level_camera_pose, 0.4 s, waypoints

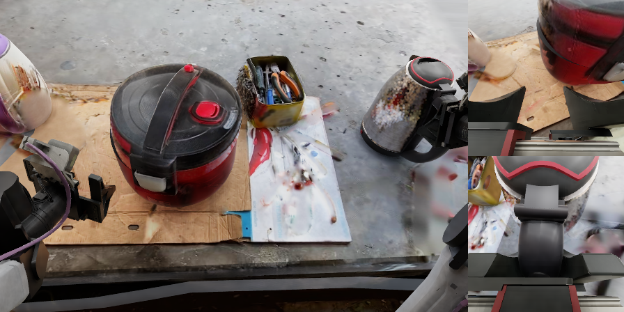R 493 576 511, -24 50 83, 96 2 27, 37. L -241 597 349, 29 30 91, 95 0 -30, 87. Camera 710, 6 81 58, 100 -7 0
R623644378476550583596502527037 L440649337529530591595500470087

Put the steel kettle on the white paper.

R623634378474542587596502528000 L440649337528529591596499470087
